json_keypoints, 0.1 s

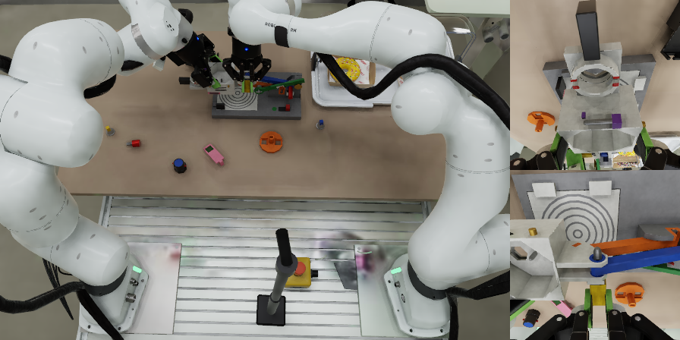R 478 62 113, -27 1 -96, 0 -100 -1, 18. L 524 146 106, 0 -50 -86, 100 -1 0, 79. Camera -208 25 1051, 42 1 -91, 2 -100 0
{"right": {"points": [510.1, 61.4, 229.0, 477.7, 81.1, 113.6, 477.6, 43.1, 113.4]}, "left": {"points": [524.2, 206.6, 210.0, 573.1, 146.0, 106.2, 474.2, 146.6, 106.4]}}

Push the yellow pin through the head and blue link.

{"right": {"points": [518.0, 62.1, 228.1, 485.9, 72.4, 112.5, 485.8, 51.9, 112.5]}, "left": {"points": [524.3, 206.4, 210.2, 553.1, 145.9, 106.4, 494.4, 146.4, 106.5]}}
